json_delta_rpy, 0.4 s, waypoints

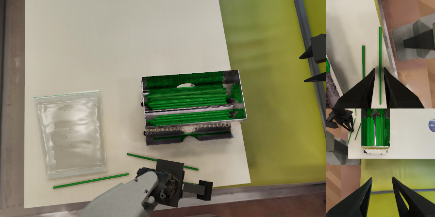R 529 -266 254, 9 44 -89, 100 -1 9, 48. L 336 20 14, 6 -29 -96, -96 26 -14, 21. Camera 305 96 844, 27 -8 -96, -10 -99 5

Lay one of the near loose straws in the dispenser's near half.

{"right": {"grip": 0.56}, "left": {"position": {"x": 0.4, "y": -0.2, "z": -0.1}, "rotation": {"roll": 0.0, "pitch": -0.1, "yaw": 0.0}, "grip": 0.00}}
